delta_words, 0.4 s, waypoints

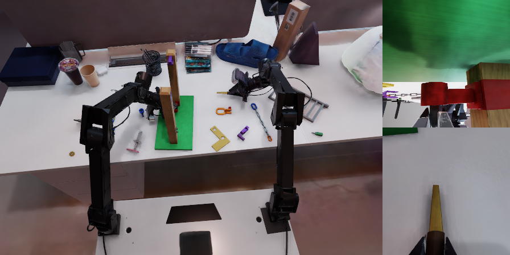R 177 830 707, -78 60 15, 18 -1 98, 14. L -88 802 601, 70 69 17, -24 1 97, 8. Camera 863, -2 85 52, 100 2 0

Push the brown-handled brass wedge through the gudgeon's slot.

R left 3 up 3 tipleft 1 close 14 L right 0 close 8
